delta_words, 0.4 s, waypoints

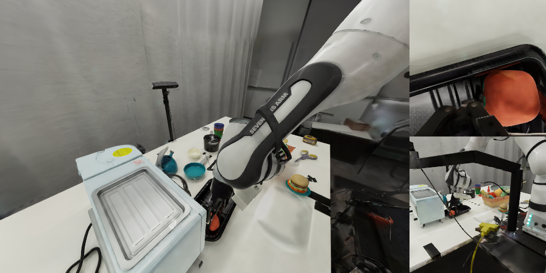R 34 468 264, -22 94 -27, -65 -35 -68, 53. Camera 500, 1 47 88, 100 -2 0

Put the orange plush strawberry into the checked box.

R left 3 up 1 near 2 tipaway 0 close 51
